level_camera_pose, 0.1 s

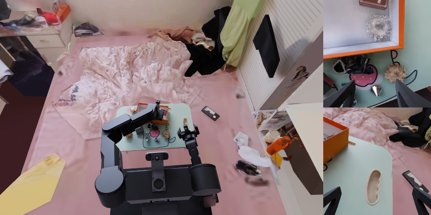R 174 1203 606, -8 34 94, 94 -29 18, 99. L -35 1183 660, 18 98 5, 97 -16 -20, 53. Camera 1304, -1 84 54, 100 1 0
R543801401492534594594471518099 L491796415518598505597484480053

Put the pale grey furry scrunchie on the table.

L492794422521598506596480481054
